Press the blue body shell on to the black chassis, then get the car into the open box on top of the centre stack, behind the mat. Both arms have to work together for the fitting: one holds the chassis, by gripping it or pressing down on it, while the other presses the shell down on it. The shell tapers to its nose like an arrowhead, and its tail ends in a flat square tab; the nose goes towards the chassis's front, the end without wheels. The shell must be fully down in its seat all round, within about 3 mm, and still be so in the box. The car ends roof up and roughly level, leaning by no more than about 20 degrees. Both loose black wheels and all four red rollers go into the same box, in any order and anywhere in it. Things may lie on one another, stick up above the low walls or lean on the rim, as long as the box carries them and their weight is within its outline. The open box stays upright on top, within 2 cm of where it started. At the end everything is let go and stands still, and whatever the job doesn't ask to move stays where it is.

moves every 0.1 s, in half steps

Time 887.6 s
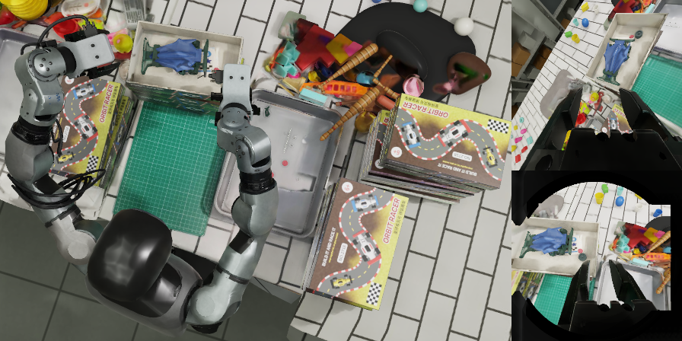C582 R495760332500569572600505495027e504740264 L434746346552572546527538411054e399737289

R567516460483486497495
R569524459482486496500
R560536454482482496500
R550548452481480494500
R539556453479478495500
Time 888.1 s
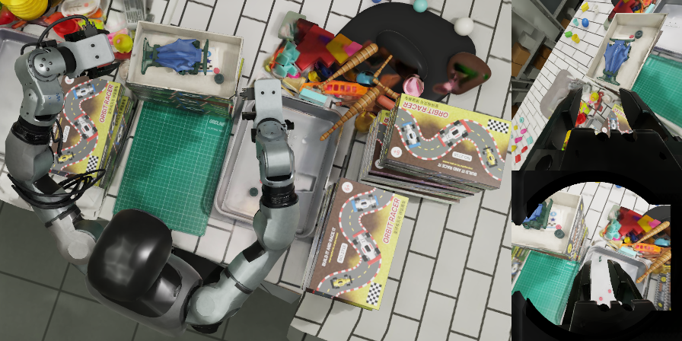C582 R508766323493578563600503507023e512738258 L434746346552572546527538411054e399737289

R529560454480476492500
R527566455480476492500
R520562459483476493500e531504469
R520562459484476495500e527502469
R519566457483476497500
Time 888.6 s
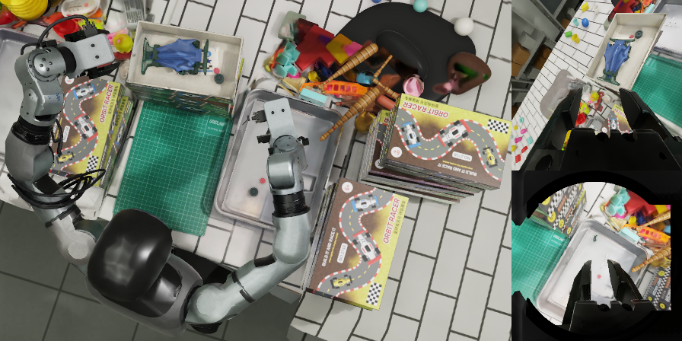C582 R514780313489586549597499524023e519740252 L434746346552572546527538411054e399737289

R513564460484476499500
R520562461484476495500
R522562460484478495500
R523562461486478494500
R521558470489482496500
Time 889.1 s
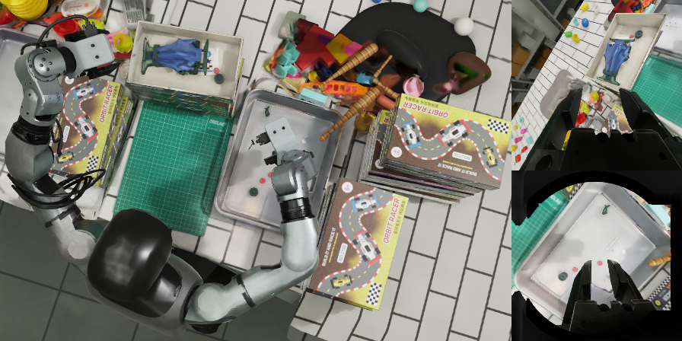C582 R518795303483593534591501541023e523744247 L434746346552572546527538411054e399737289

R516550479494488496500
R513540487496492497500
R513532491497494499500
R513524496499496498500
R511520499
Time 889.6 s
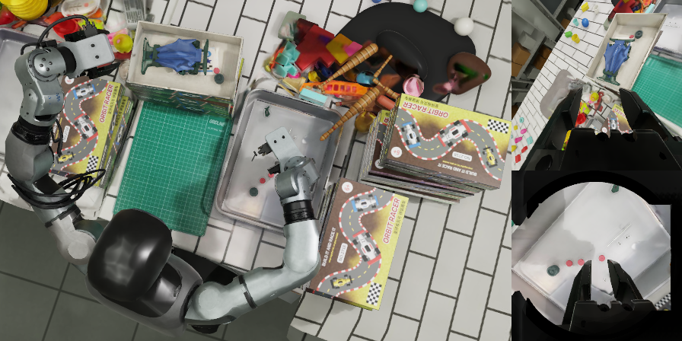C582 R519804299482594528588502548023e524747246 L434746346552572546527538411054e399737289

R507516501
R506514504
R504514504
R504514504
R505514506
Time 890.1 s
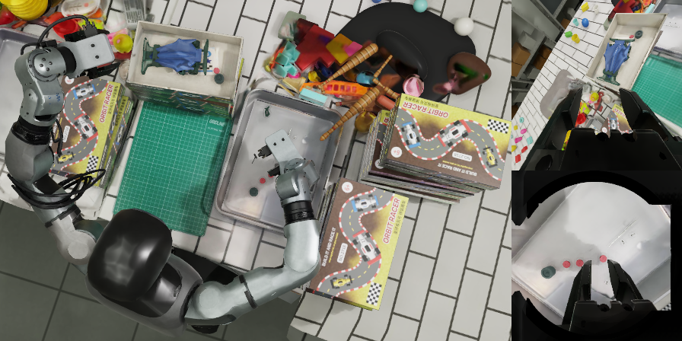C582 R519808299482594528587502549023e525749246 L434746346552572546527538411054e399737289

R505508506
R507502505
R506498504
R506498504
R506498504
R506498504
R506498504
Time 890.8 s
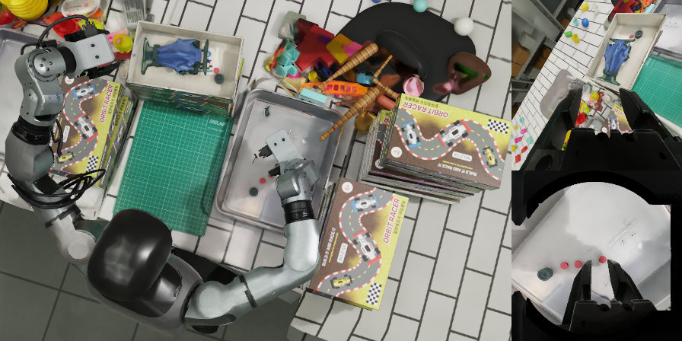C582 R519809299483594528588502548023e525750246 L434746346552572546527538411054e399737289

R504496503
R502496504
hold
hold
hold
